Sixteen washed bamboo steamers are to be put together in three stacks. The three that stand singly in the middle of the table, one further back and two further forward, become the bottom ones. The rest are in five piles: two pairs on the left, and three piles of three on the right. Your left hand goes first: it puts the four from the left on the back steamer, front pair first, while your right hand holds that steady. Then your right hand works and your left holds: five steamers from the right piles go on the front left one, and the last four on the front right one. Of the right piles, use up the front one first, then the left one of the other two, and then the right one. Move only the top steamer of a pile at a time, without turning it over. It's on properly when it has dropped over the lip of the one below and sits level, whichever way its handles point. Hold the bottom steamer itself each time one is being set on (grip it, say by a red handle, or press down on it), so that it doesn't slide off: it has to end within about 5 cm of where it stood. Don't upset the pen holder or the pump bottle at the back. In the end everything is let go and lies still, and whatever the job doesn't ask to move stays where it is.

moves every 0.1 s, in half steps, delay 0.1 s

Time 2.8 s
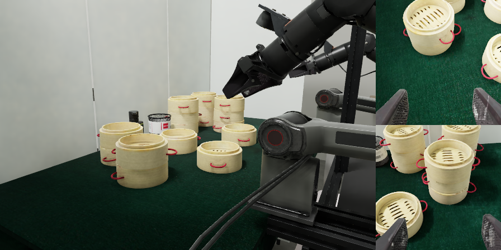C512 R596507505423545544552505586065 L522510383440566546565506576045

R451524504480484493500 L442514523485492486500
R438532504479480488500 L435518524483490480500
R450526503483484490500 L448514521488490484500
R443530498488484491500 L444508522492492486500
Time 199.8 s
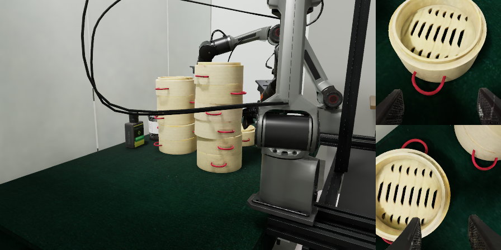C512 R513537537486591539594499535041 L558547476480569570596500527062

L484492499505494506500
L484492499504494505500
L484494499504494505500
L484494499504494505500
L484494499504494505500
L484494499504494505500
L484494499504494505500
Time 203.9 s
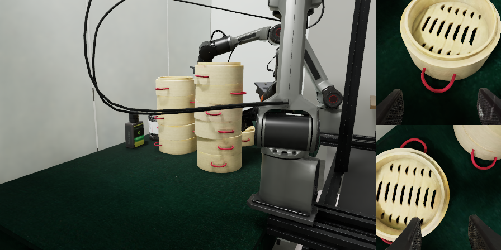C512 R513537537486591539594499535041 L555548475475568568594501533062

L496500498
hold
hold
hold
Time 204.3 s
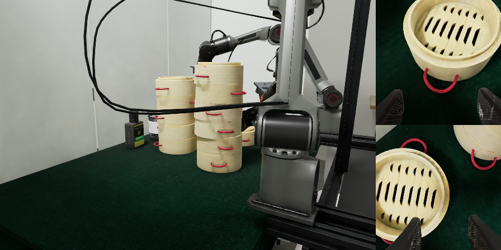C512 R513537537486591539594499535041 L555549475474568568594502534062

hold
R499512506 L498506504
R497522510 L499514508500502500500
R493548520 L495530516500506500500
R490570530 L491542524500508500500
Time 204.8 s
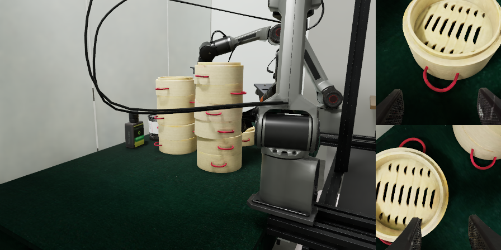C512 R513538538486591539594499535041 L555551475474568568594502533062

R491562524 L493532520
R492570526 L495532524
R489574528 L496530531502504499500
R487574530 L495528534
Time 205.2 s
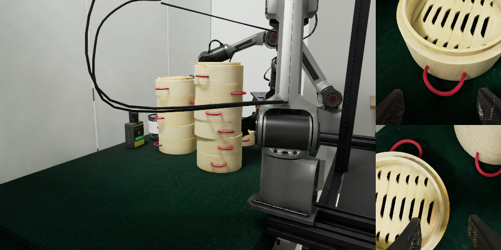C512 R513547541486591539594499535041 L553557477475569568595503532062

R490570527 L494522532
R493550518 L495510526
R494534512 L496504521
R495522506 L498500514
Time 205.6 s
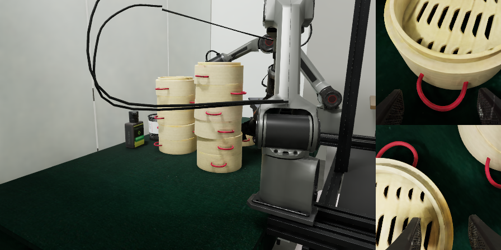C512 R512556545487591539594499535041 L552561481476569568595503531062

R495516504 L500498510
R497514502499500498460 L502496509500502497460
R497512502499500498460 L502496509500502497460
R497510502499500498474 L500496507502502499460
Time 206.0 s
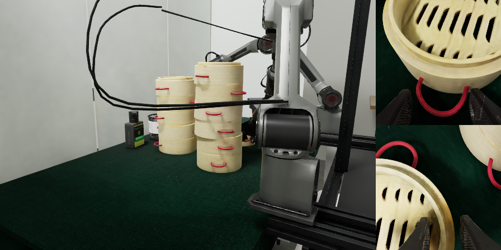C512 R511557545487591539594499535014 L552562482477569569595502530042

R497508502500500500487 L501498504502502499460
R497508502500500500487 L501498504502500499460
R497508502500500500487 L498498504502500499460
R500504500 L497498502
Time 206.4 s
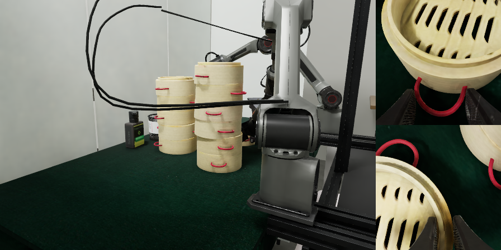C512 R511557545487591539594499535014 L552562482477569569595502530042

R500498497 L495498504
R500482497 L497498502
R501464494 L497498502
R505444496 L497498502
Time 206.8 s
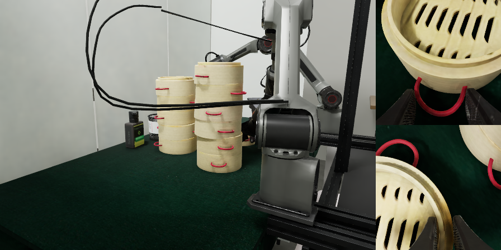C512 R512557545488591539594498535014 L552562482477569569595502530042

R505428496 L497498502
R522426486496494505490 L497498502
R541432474496490505490
R533458478497490502490 L497498502
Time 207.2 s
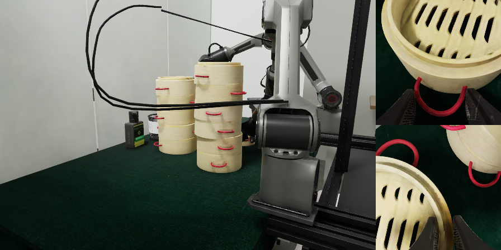C512 R516547544488591539593497536014 L552562482477569569595502530042

R537472470498482501490
R541476462500474503490
R538478461498476504490
R538472457499470506490
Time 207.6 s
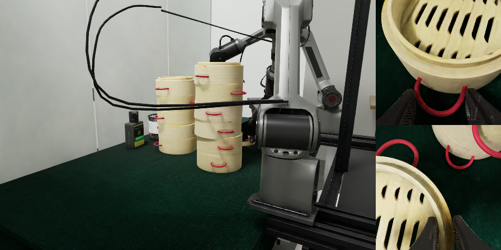C512 R525542540486592537590496543014 L552562482477569569595502530042

R540470450500464507490
R534474455500466507490
R537476452499470506490
R542474449498472507490
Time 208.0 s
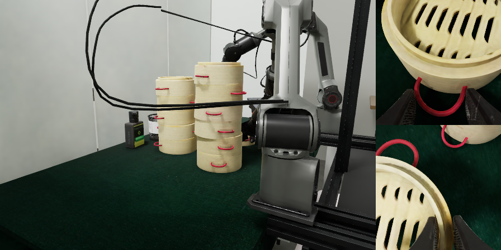C512 R535538533479592534581496559014 L552562482477569569596502529042

R549474446495472506490
R551476442495472506490
R551478442495472506490
R546482445496472505490
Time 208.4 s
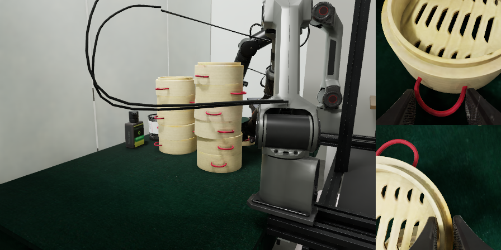C512 R544534526475592530573498569014 L552562482477569569596502529042

R544486445501466504490
R541490444504460505490
R522492459504468505490
R515496464506466505490
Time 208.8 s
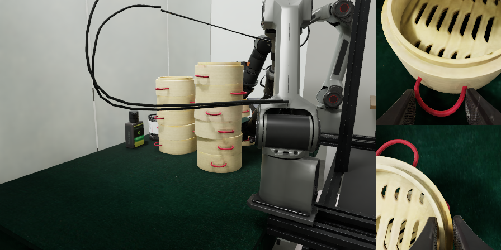C512 R554533518470592526559497580014 L552562482477569569596502530042

R512496466509462506490
R507496472506470505490
R506498475508468504490
R505500476509468506490
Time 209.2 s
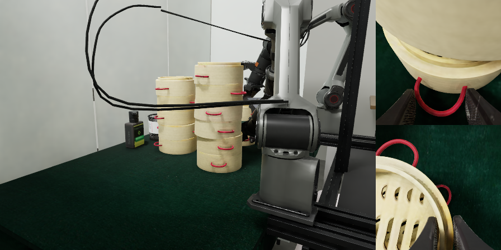C512 R558533514466591524545493589014 L552562482477569569596502530042

R502500476509470506490
R498504481508476504490
R495506486506482505490
R493508488504484505490
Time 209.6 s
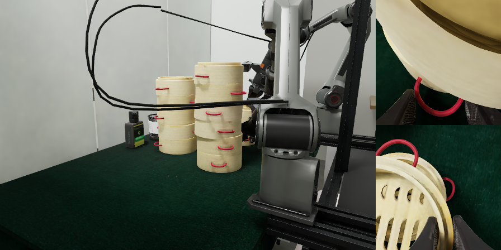C512 R561534511463590523532489594014 L552562482477569569596502530042

R492506489504486505490
R491508492504490505490
R488508494502494506490
R486506495499496506490
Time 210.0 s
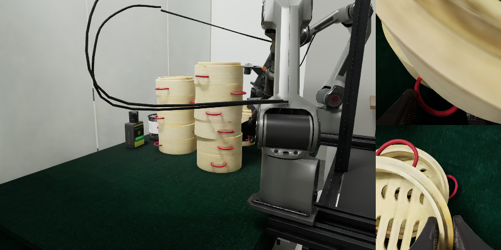C512 R562537510462590523527487595014 L552562482477569569596502530042

R486502495499498506490
R486500495
R489500496
R489498496
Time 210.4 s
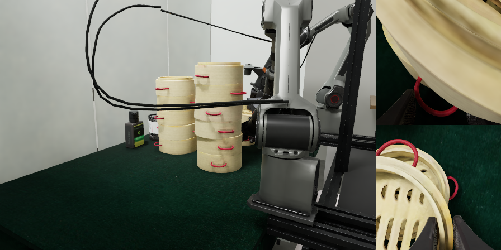C512 R562537510461589523526487596014 L552562482477569569596502530042

R488498494
R488498494
R488498494
R489498496
R489498496
R489500496
R489500496
R490500497
R490500497
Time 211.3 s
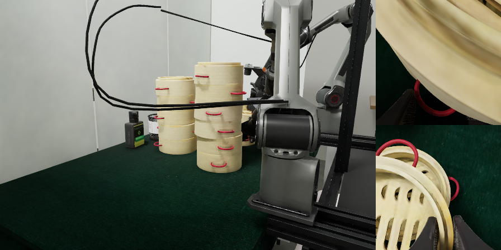C512 R561537510460589523526487596014 L552562482477569569596502530042

R490500497
R493500498
R492500499
R492500499
R492500496
R492500496
R492500499
R492500499
R492500499
R492500496
R492500496
R492500499
R492500499
R492500499
R492500499
R492500499
R488502501
R486504505499498506490
R480510513500498510490
R474514522501498512490
R474518522502498509490
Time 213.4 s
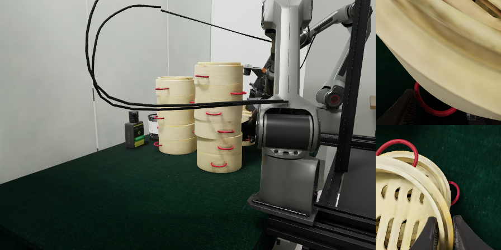C512 R560538511458588523526488596014 L552562482477569569596502530042

R474518519503498508490
R477516512
R479514508
R480512507
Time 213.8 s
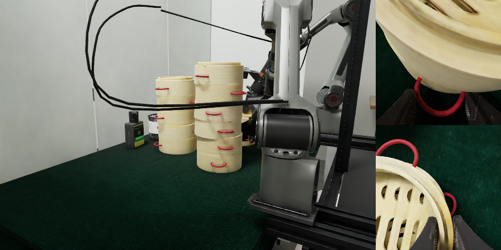C512 R557540513455586524525487596014 L552562482477569569596502530042

R480510507
R481506512497502500490
R484504515
R486506518495502496490
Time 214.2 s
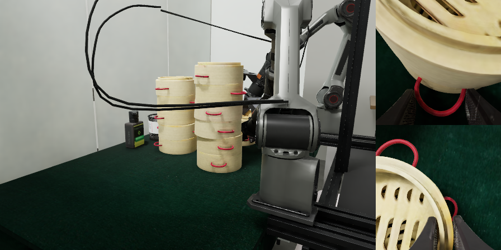C512 R555542514455586523526487596014 L552562482477569569595502530042

R490508520494502495490
R494510522492502493490 L503500498
R498512521490502493490 L503500498
R500516517488500491490
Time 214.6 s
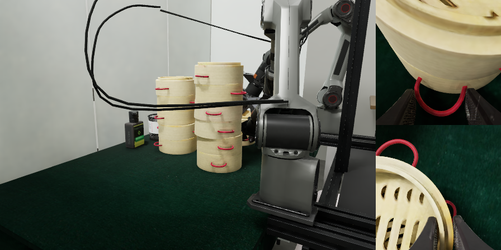C512 R553543516457588520526491596014 L552562483477568569595501530042

R501518514488500491490
R503518510488500491490
R503518508488500491490
R504516502490500493490
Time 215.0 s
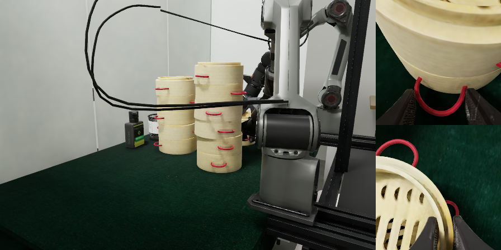C512 R553545517459590514526496597014 L552561483477568569595501530042

R504516495491498492490
R504514492492498493490
R504512492494498495490
R505512494496500495490
